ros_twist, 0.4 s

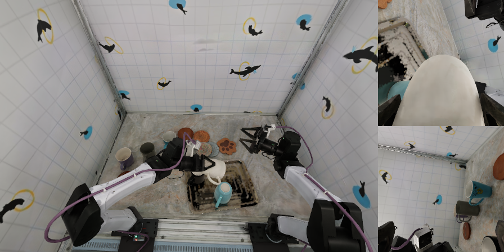R 340 -178 273, 55 84 -6, 13 -15 -98, 96. L 217 -15 219, 19 -88 -44, -35 -48 81, 73. Camera -124 46 864, 66 3 -75, 4 -100 -1

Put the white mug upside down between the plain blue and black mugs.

right_twist: {linear: {x: 0.028, y: -0.012, z: -0.036}, angular: {x: 0.01, y: -0.33, z: -0.24}}
right_gripper: {position: 0.096}
left_twist: {linear: {x: -0.103, y: 0.034, z: -0.019}, angular: {x: 0.91, y: -0.18, z: -0.46}}
left_gripper: {position: 0.033}
